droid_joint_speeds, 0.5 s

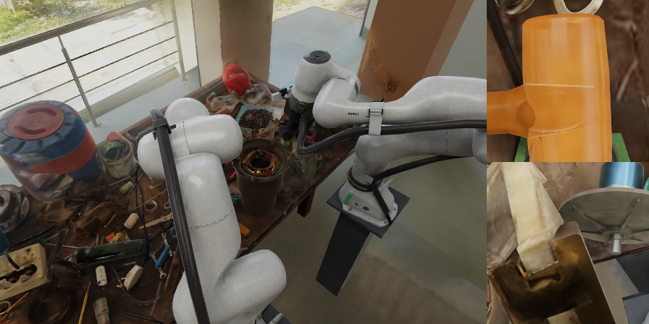R joints 7 -64 31 -163 24 109 33, 231 -182 283, 14 -4 -99, -25 -97 0, 37. L joints -20 31 -16 -116 33 134 -150, 477 57 20, 4 27 -96, 100 2 5, 51. Camera -222 543 1056, 47 -50 -73, -73 -69 0

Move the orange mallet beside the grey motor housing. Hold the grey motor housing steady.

[0.00, 0.00, 0.00, 0.00, 0.00, 0.00, 0.00, 1.00, 0.01, 0.00, 0.00, 0.01, -0.01, 0.00, 0.01, 0.29]
